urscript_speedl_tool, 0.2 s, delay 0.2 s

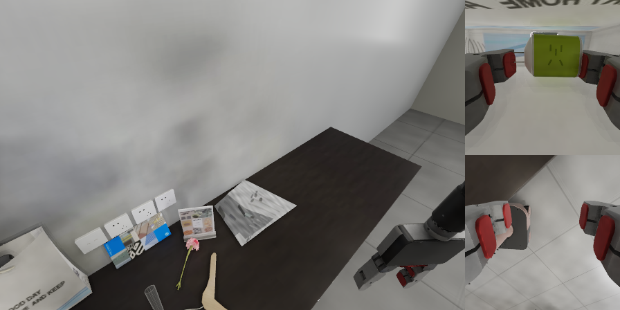R 420 668 270, 0 100 3, 100 0 2, 106. L -678 864 267, -3 100 4, -76 0 -65, 81. Base. Camera 936, 0 62 79, 100 0 0

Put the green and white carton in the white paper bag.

speedl(in_tool([0.000, 0.000, 0.000, 0.00, 0.00, 0.00]), a=5) # right
rq_move(0) # right
speedl(in_tool([0.001, -0.007, 0.015, 0.00, 0.00, -0.01]), a=5) # left
rq_move(64) # left
set_base([0.000, 0.000, 0.00])
